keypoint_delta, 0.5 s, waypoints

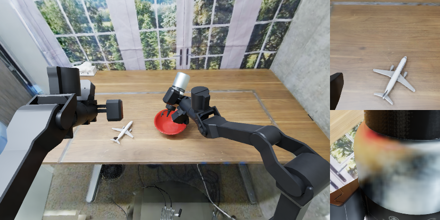R 42 447 516, -44 20 88, -74 -64 -22, 49. L -223 369 354, -4 66 75, 100 1 5, 86. Camera 650, -1 73 69, 100 1 0

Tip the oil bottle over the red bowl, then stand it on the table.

R495501497476476495520524505 L500500500
